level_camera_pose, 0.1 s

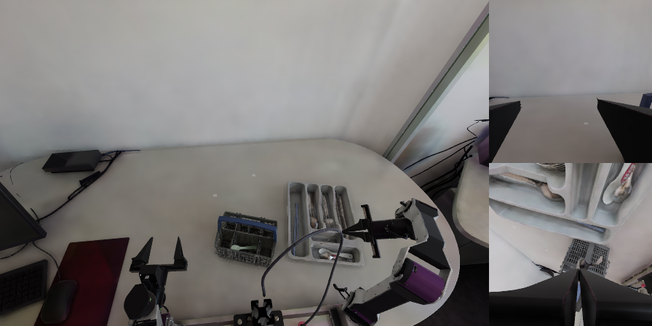R 339 723 312, -79 59 19, 0 30 -95, 3. L -269 683 271, -3 -3 100, 100 2 3, 87. Camera 906, -1 75 66, 100 2 0
R585681328421559519500530405003 L433671318497497600600502503087

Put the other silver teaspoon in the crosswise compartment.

R591688326417551523485520403000
